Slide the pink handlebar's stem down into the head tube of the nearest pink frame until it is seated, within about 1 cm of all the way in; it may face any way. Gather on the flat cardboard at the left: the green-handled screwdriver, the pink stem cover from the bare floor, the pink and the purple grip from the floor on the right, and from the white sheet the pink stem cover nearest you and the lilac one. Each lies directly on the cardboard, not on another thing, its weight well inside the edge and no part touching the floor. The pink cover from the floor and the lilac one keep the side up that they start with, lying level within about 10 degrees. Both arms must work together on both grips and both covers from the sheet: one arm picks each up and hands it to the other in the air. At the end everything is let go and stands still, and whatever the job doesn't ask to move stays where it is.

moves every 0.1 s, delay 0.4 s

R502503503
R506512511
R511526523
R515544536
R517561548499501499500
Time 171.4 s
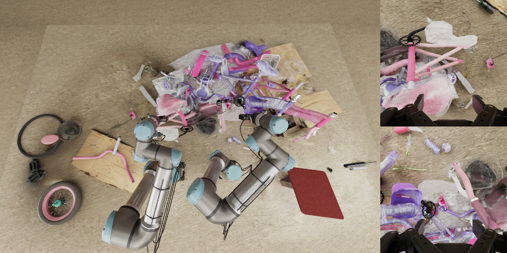C575 R598712327497588547400499496087 L450708321497587550400500494087

R515576555
R510587557
R503593555500502499500
R496593549
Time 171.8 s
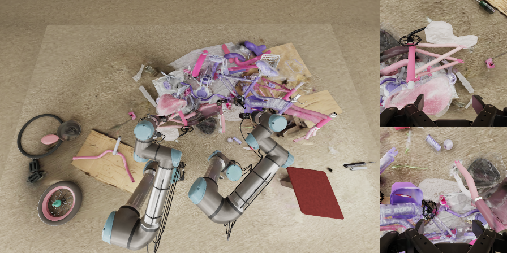C575 R601719333497588547400499496087 L450708321497587550400500494087

R490588541
R488576531
R488558521
R491538513
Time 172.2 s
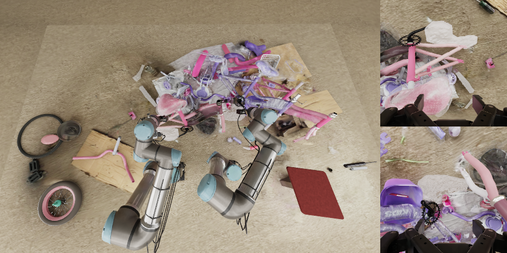C575 R604740346498589546400500497087 L450708321497587550400500494087

R494522507
R497512503
R498506501
R499503500
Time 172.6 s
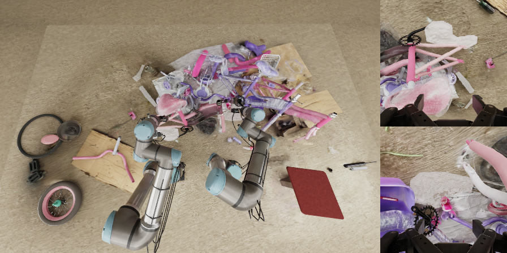C575 R601757354499589546400500498087 L450708321497587550400500494087

hold
hold
hold
R501502502
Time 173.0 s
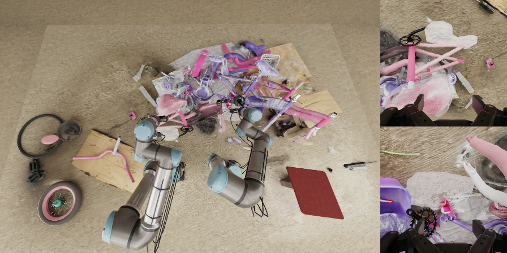C575 R600759355499589546400500498087 L450708321497587550400500494087

R503510508501501500500
R504521516502502500500
R505535525504503499500
R505548532505504499500
R504559535506505499500
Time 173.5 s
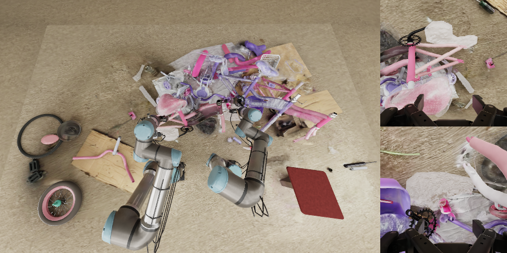C575 R600760355499589546400500498087 L450708321497587550400500494087

R501566535507505500500
R498569531507505500500
R494567526507505500500
R492562520506505500500
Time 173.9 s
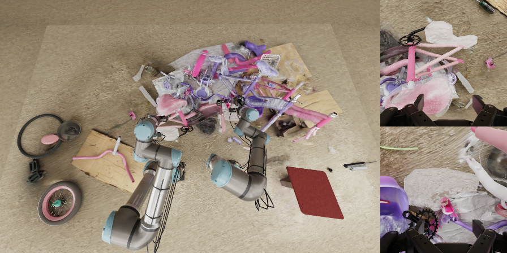C575 R602769361501587549400501500087 L450708321497587550400500494087

R492552514506504500500
R493539509504503500500
R495525505503502500500
R497515503
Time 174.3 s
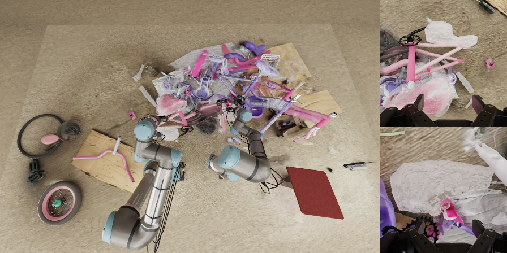C575 R601785369503584554400501505087 L450708321497587550400500494087

R498507501
R499504501
hold
hold
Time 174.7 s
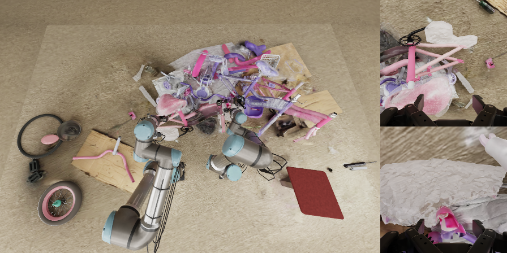C575 R600794371504582557400500507087 L450708321497587550400500494087

hold
hold
hold
hold
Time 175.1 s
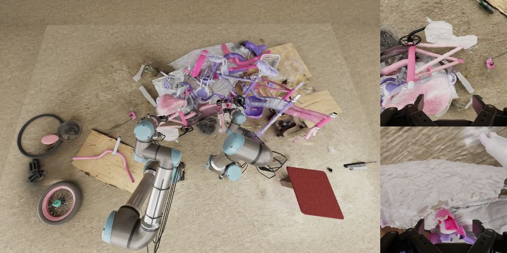C575 R599795371505582557400500508087 L450708321497587550400500494087

R501507507
R502523519500499500500
R502531525500498500500
R502528522
R501520516
R500512509
R500506505
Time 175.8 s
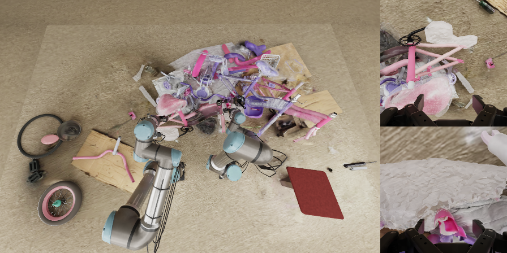C575 R600798373504582557400500507087 L450708321497587550400500494087

R500502503
hold
hold
R500500501500500500460
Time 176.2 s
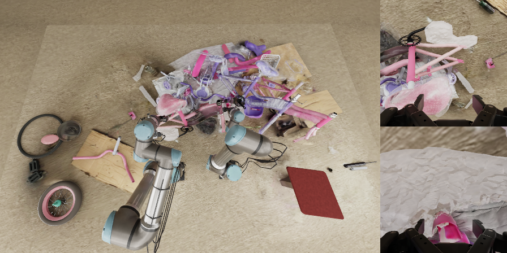C575 R600803377504582557400500506087 L450708321497587550400500494087

R500500500500500500460
R500500500500500500460
R500500499
R500500499500500500460
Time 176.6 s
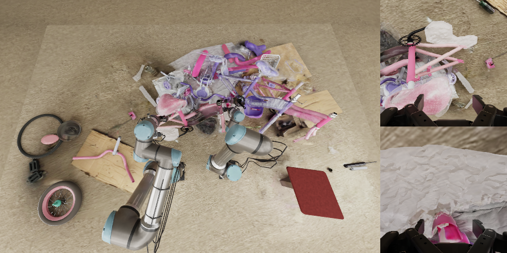C575 R600804377504582557400500506087 L450708321497587550400500494087

R500500499500500500460
R500500499500500500460
R500500499500500500460
R500500499500500500460
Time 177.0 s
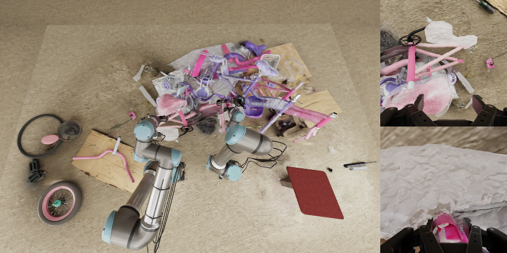C575 R600804377504582557400500506047 L450708321497587550400500494087

R500500499500500500460
R500500500500500500460
hold
hold
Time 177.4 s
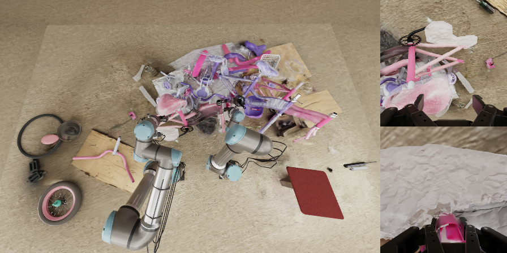C575 R600804377504582557400500506044 L450708321497587550400500494087

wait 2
R500495497
R499490494
R499485490
R499483489
R499482488
R499481487
R499480486
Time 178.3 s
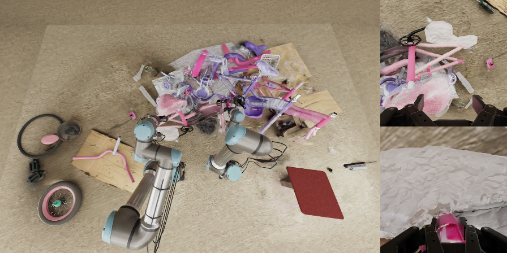C575 R600802376504582557400500506044 L450708321497587550400500494087

R499482487
R500486490
R500491494
R500495496
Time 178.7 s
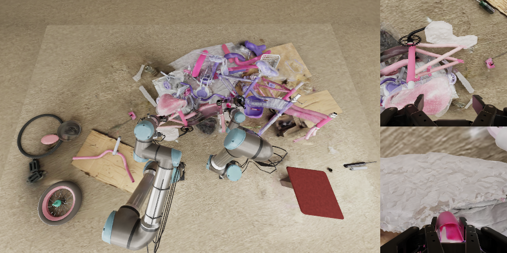C575 R600798373504582557400500506044 L450708321497587550400500494087

R500497498
hold
hold
hold
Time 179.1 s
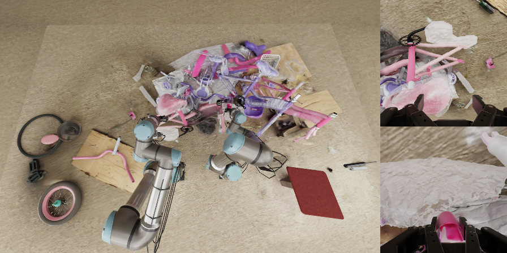C575 R600795371504582557400500506044 L450708321497587550400500494087

hold
hold
hold
R499498503500500501490
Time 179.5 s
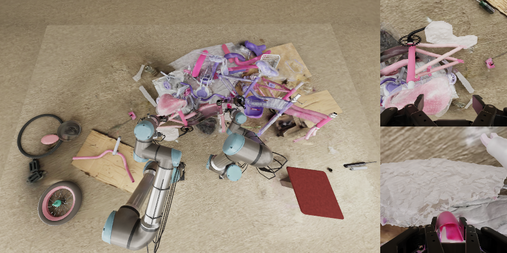C575 R599794371504582557400500506044 L450708321497587550400500494087

R495491509500498502490
R489479519501495505490
R481463529502491507490
R472446538502487510490
R464428543503484512490
R456410544504482514490
R450395541504480515490
R444382534505480516490
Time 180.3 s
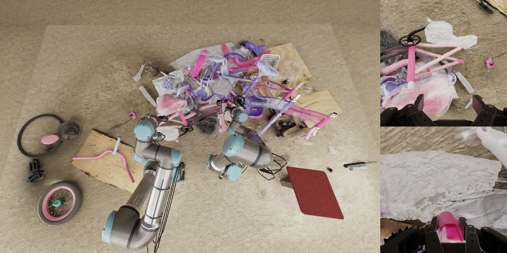C575 R597789375497582558400496501044 L450708321497587550400500494087

R456405524504484512490
R454400516504485512490
R453398509504485512490
R450393503505485513490
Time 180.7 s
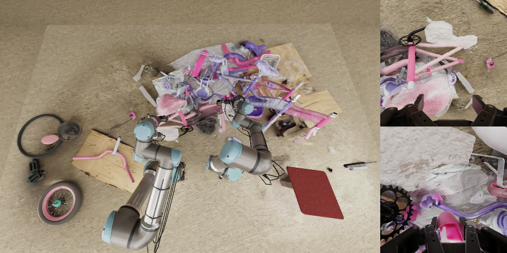C575 R586768386479578558402484485044 L450708321497587550400500494087

R451395498505486513490
R456406495504488511490
R466428494503491508490
R478452495502494505490
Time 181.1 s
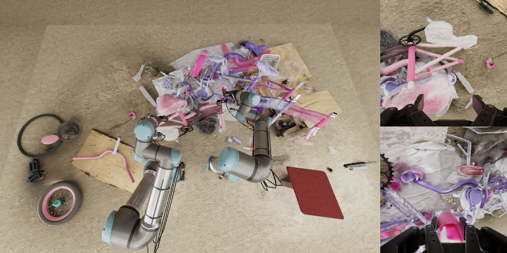C575 R575743390463573557407475472044 L450708321497587550400500494087

R487471497501497503490
R493485498
R496492499
R498496500
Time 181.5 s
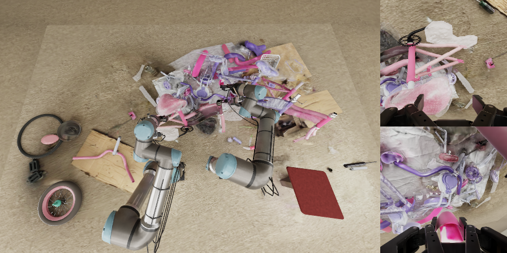C575 R565723389452568555413468463044 L450708321497587550400500494087

R499497500
hold
hold
hold
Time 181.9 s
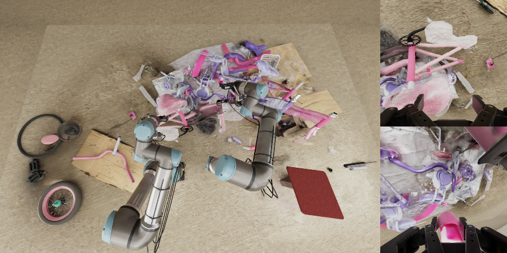C575 R564719388450567555414467462044 L450708321497587550400500494087

R493500495501498499490
R476498481503492497490
R450496459507484495490
R422496432511474492490
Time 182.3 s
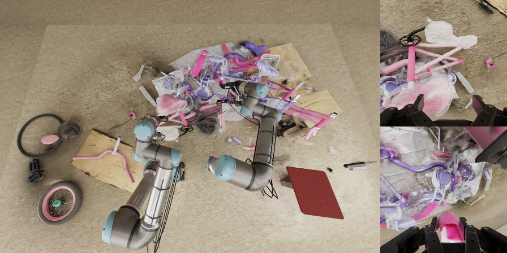C575 R563718388450567555414467462044 L450708321497587550400500494087

R398497404516465490490
R415499417514471491490
R406502398517466490490
R432504423512475493490
R422508402516468492490
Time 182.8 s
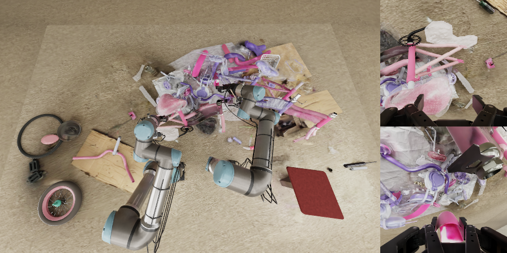C575 R550717378445566552419474447044 L450708321497587550400500494087

R416514382519463491490
R432513402516469493490
R431519387519465493490
R436524383520465494490
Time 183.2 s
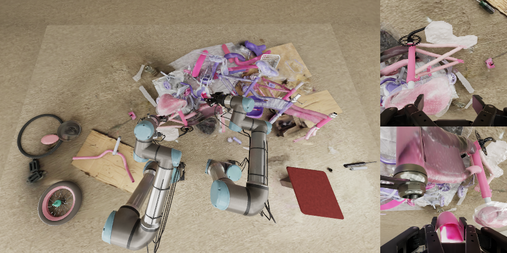C575 R529717356438564545434488426044 L450708321497587550400500494087

R451521407516472495490
R456523407516472496490
R464523417514475496490
R472520432512480497490
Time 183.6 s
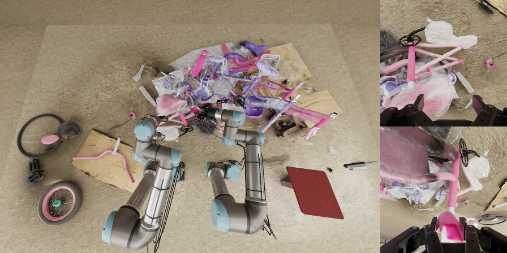C575 R511720330430562535458504409044 L450708321497587550400500494087

R481515452508486498490
R489510470505491499490
R495506484503495500490
R498504492
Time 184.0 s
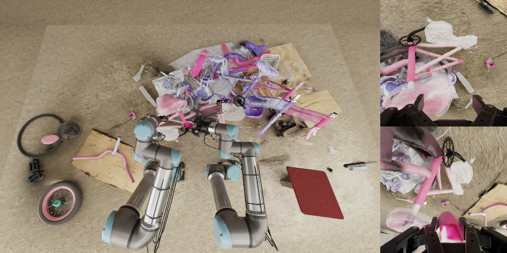C575 R500725308425561527480518404044 L450708321497587550400500494087

R499503496
R500503498
R500502500
hold
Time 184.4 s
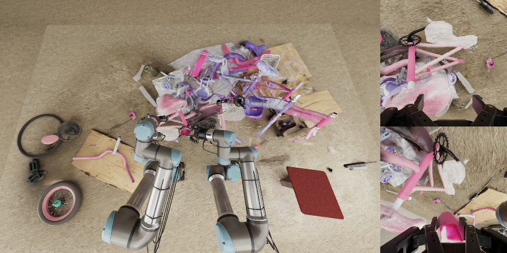C575 R498726301424560524487523403044 L450708321497587550400500494087

hold
hold
R498504500498501499490
R493515498494501496490
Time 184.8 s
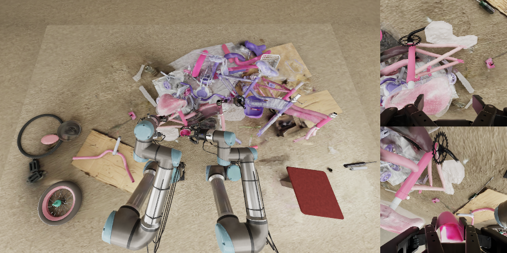C575 R497727300424560524488523403044 L450708321497587550400500494087

R484530494489501492490
R475546490484502488490
R466560485482504485490
R460568481481505482490
R458570478483506482490
R461564478486507483490
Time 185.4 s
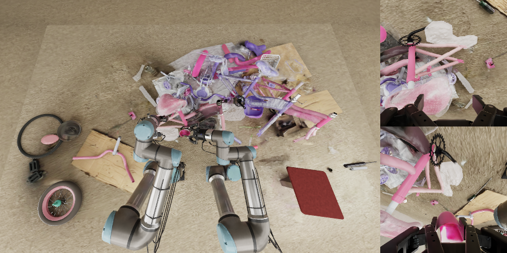C575 R495732300426564521488517402044 L450708321497587550400500494087

R469550481491506487490
R479534487494504491490
R487519492497502495490
R493510496499501497490
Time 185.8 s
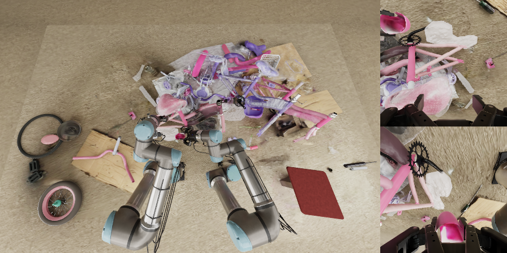C575 R486748295437577512485504401044 L450708321497587550400500494087

R496504498
R498501500
hold
hold
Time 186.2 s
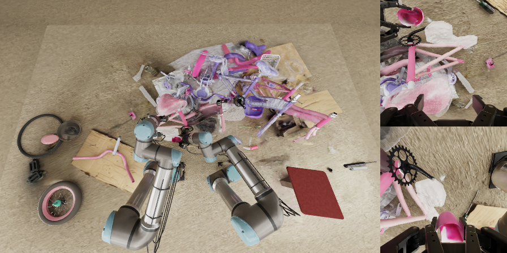C575 R481756292443582510482500402044 L450708321497587550400500494087

hold
hold
hold
hold
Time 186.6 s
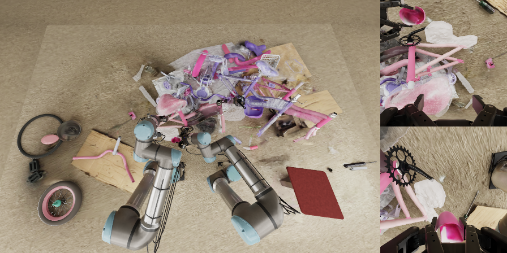C575 R481757292444582510482500402044 L450708321497587550400500494087

hold
L500501500
L501504498499503501500
L502508496497507502500
L504513493495513503500
L505518490493518504500
L507523487492523505500
L508527485491527505500
L509530482490530505500
L511532480490533504500
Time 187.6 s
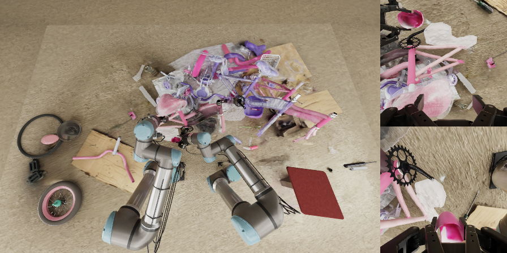C575 R481757292444582510482500402044 L451710320499588548400498501087

L512533479490536503500
L513533477491538502500
L514532477492539501500
L514530477494539500500
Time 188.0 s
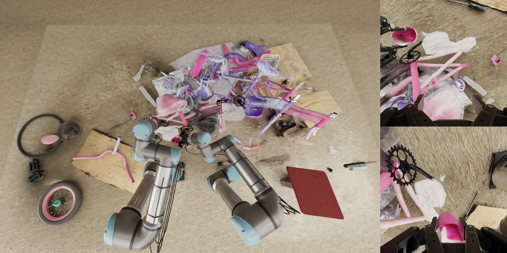C575 R481757292444582510482500402044 L453716317505591540403495524087

L514528477495538498500
L514526478496537497500
L514523479497534496500
L513520481499532495500
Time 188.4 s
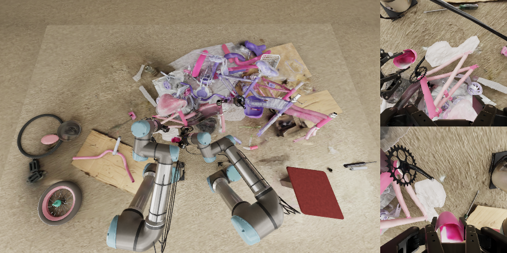C575 R481757292444582510482500402044 L456724311514594530415496553087

L512517483500528495500
L510514485500524495500
L509511488501519496500
L506508491501514497500
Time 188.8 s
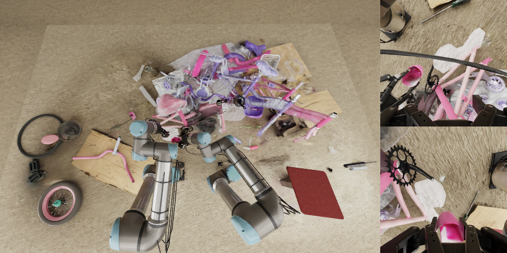C575 R481757292444582510482500402044 L459730306525595521435500576087

L504505494500509498500
L502503497500505499500
L501502498
hold
